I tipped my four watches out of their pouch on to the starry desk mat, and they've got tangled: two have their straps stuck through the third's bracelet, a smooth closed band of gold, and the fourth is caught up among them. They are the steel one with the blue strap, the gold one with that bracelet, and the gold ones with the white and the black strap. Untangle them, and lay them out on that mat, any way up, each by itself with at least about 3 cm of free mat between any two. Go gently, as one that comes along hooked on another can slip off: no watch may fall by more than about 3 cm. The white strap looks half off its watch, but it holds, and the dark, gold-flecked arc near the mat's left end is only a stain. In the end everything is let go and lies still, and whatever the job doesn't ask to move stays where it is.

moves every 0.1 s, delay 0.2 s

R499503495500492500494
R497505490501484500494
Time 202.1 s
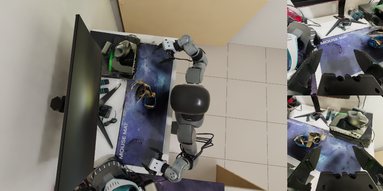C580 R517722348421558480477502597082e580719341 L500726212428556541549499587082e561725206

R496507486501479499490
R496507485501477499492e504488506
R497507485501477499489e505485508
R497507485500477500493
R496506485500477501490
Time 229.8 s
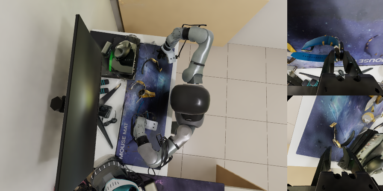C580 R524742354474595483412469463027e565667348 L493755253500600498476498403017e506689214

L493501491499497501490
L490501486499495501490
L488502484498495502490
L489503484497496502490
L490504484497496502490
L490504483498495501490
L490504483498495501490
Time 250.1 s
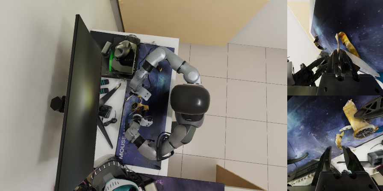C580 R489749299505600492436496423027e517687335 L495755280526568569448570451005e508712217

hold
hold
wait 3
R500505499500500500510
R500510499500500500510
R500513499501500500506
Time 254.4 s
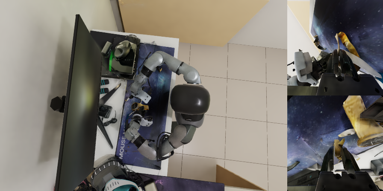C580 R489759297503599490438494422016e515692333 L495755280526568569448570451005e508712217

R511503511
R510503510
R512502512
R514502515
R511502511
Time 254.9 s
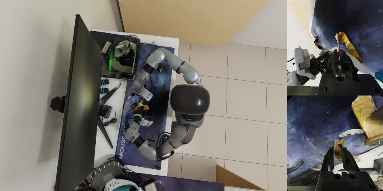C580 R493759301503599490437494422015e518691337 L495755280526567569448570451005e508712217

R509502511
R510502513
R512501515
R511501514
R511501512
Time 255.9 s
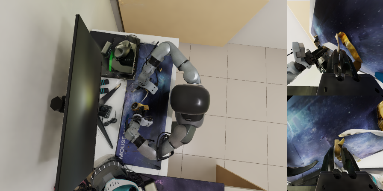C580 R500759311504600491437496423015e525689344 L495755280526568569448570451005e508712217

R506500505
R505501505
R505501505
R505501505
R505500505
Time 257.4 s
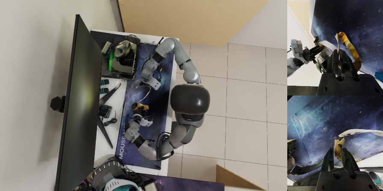C580 R504758317504600491437495423015e530687348 L495755280526568569448570451005e508712217

R503501502
R502501501
R502501501
R502501501
R502501501
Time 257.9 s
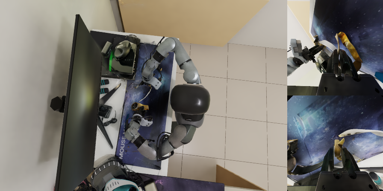C580 R505758317504600491437495422015e530687348 L495755280526568569448570451005e507712217

R502501501
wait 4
R500500500501500498490 L505500496492500500496
R500501501501500497490 L510500493484500500496
R500501501501500496490 L516496492480501498496
R500501500501500495490 L519496492479501497496
R501501499501500495490 L519498491478500497496
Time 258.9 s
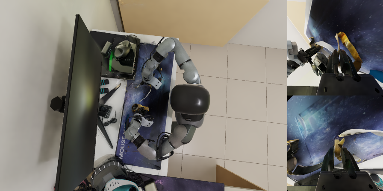C580 R505759318506600492437498422015e530687348 L497755277524578557447560440005e506710218

R500501500501500495490 L518500491478500497496
R501501500500500497490 L514501494485500497496
R501501500500500496490 L513502494486500497496
R502502500500501496490 L513503494484501498496
R502502500501501496490 L511501496487501499496
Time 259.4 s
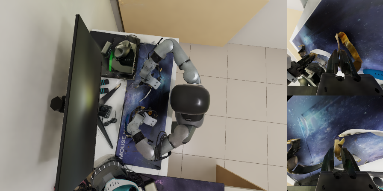C580 R505759318512599493438502422015e528688347 L502755273524592530448539424005e503704220

R502502500501501496490 L511502495487500498496
R502503500501500496490 L509503494486500499496
R502503501501500496490 L509502495486501499496
R502503501501500497490 L507502496490501499496
R503503501501501497490 L507502496491501499496
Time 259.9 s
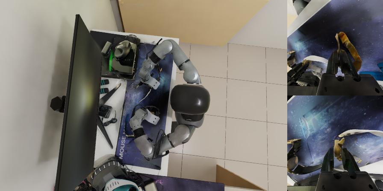C580 R505759318516599493438505421015e527688346 L505756271525596511449523417005e501702224

R503503501501501497490 L506501496490501499496
R503504501501501496490 L506501497490501499496
R503504501501501496490 L506501496490500499496
R503504501501501497490 L505501496492500500496
R503504502 L504501497493500500496e496491508
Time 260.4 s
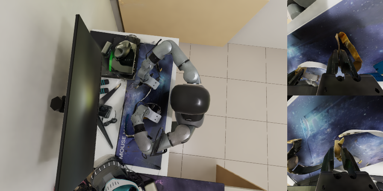C580 R505759318518598493439506421015e526688345 L507757269526597498449512415005e500701228

R503504502 L504502498495501500496e496491509
R503504502501500497490 L504503498495501499496
R503504502501500497490 L505504497495501499496
R503504502502501497490 L503502498495501499496
R503504502502501497490 L502502498495500500496
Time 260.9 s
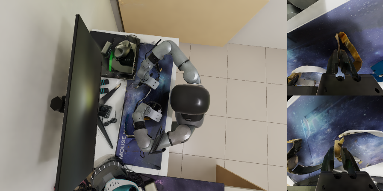C580 R505759318519598493439507421015e526689345 L509758269526596491449506414005e499699230

R503504502502501497490 L502502498495501500496
R503505502501501497490 L502502498495501500496e498493508
R503505502501501497490 L502502498495501500496e497491509
R504505502502501497490 L502503497495500500496
R504505502502501498490 L503503496496500499496
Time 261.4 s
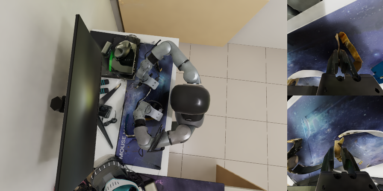C580 R505759318521598494439508421015e525689345 L509759268525595484448500415005e498698233

R504505502502501498490 L501501498
R504504502
R504504502
R504504502
R504504502
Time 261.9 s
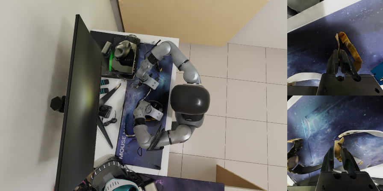C580 R505759318521598494439508421015e525689344 L510760267526595482449498414005e498698234

R504505502
R504504502
R504504502
R504504502501501498524 L500500500500500501524
R504504502501501498524 L500500500500500501524
R503503501501501498518 L500501500500500500517
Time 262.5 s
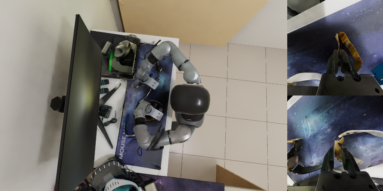C580 R506760318522597495438509422028e525689344 L510760267526595482448498414018e498697234

hold
hold
hold
hold
R496481501 L495482502
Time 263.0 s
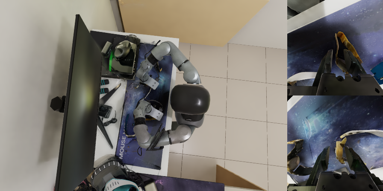C580 R506760319523597496438511422038e526687345 L510759267526595482448498415028e498694234

R492462502 L490463505
R492448506 L492448501
R496446508 L496446495e506458492
R500446512 L500446488e510456488
R501446512 L504449483499500497500
R500465507 L506469487499499496500
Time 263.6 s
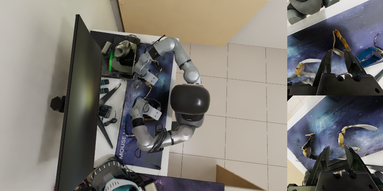C580 R504738324523597496437512423038e529680346 L505737265523596482449496414028e499684232

R500484501e503490499 L506487495500500497500
R499496499e500493498 L504498499
hold
hold
R499499499
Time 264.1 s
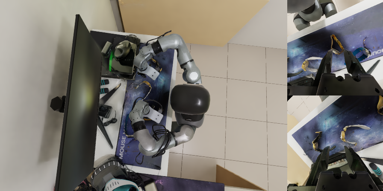C580 R504732325524597496438512423038e532676347 L506732263525595481448497415028e501677229

R498498498
R499499499
R499499499
hold
hold
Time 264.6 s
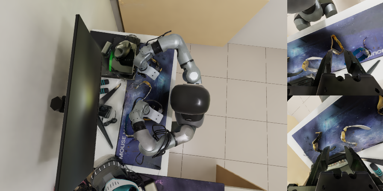C580 R504732325524597495438511423038e532676347 L506732263526595482448498414028e501677229

hold
hold
hold
hold
hold
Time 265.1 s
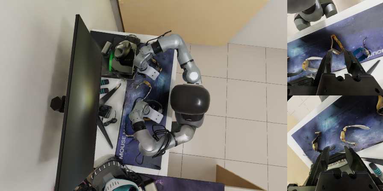C580 R504732325523597495438511422038e532676347 L506732263526595482448498414028e501677229

hold
hold
hold
hold
hold
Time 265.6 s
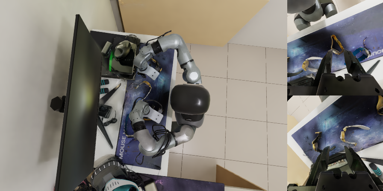C580 R504732325523597495438511422038e532676347 L506732263526595482448498414028e501677229

hold
hold
hold
hold
hold
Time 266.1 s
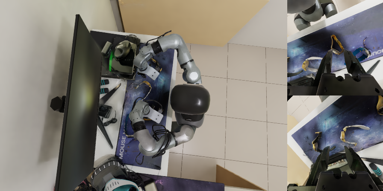C580 R504732325523597495438511422038e532676347 L506732263526595482448498414028e501677229

done
